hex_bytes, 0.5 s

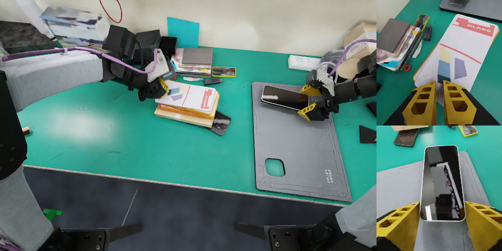R 373 509 327, -63 76 18, 32 4 95, 71. L -75 490 366, 66 73 21, 27 3 -96, 7. Camera 568, 0 90 43, 100 0 0

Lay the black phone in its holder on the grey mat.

70D82C8C07DE7FB822AAC7FF803800800800800ED4
